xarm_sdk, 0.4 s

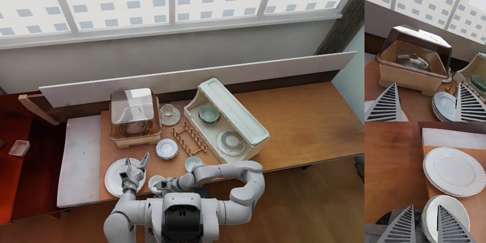R 200 143 100, 6 60 -80, 99 9 14, 48. L 362 248 233, 94 -3 -34, 9 -94 33, 119. Camera -164 23 1414, 55 -2 -84, 0 -100 3
right.set_servo_cartesian([199.7, 143.5, 100.3, 170.3, -35.8, 100.8])
right.set_gripper_position(339)
left.set_servo_cartesian([362.5, 247.6, 233.0, 135.8, -61.8, 46.3])
left.set_gripper_position(840)

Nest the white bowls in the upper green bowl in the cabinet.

right.set_servo_cartesian([199.8, 142.9, 74.0, 170.2, -35.9, 100.8])
right.set_gripper_position(338)
